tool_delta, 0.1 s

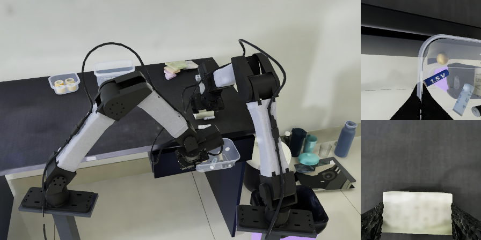R 92 789 1130, -13 84 52, 97 0 24, 74. L 43 861 923, 5 80 60, 95 -23 23, 1. Camera 819, 0 60 80, 100 0 0

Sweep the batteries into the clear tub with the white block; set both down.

R460497475500499500481 L499500499500500499499
